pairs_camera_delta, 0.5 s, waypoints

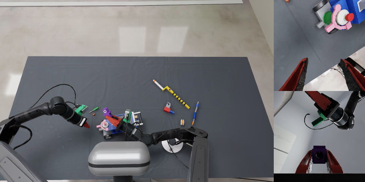R -147 134 958, -83 -55 0, -13 20 -97, 28. L -293 193 1025, 30 54 79, 86 21 -47, 52. Camera 1208, 2 -45 -89

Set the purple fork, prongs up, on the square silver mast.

R: position x=-17 y=+2 z=-2 rotation rx=+4.8 ry=-2.7 rz=+0.6 grip=-28 | L: position x=+1 y=-11 z=-8 rotation rx=-12.2 ry=-3.2 rz=-10.7 grip=+1
